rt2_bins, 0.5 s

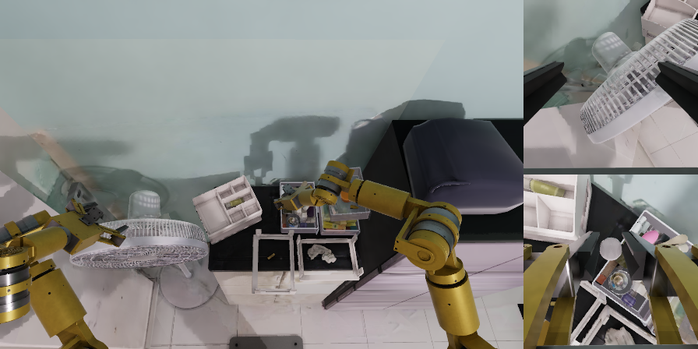R 571 -38 190, 41 23 -88, 58 -81 5, 25. L 400 458 439, 53 -1 -84, -51 -80 -32, 91. Camera 57 56 1273, 50 -2 -87, -1 -100 1

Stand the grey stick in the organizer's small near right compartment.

0 130 198 144 134 127 151 215 128 128 128 128 128 128 0
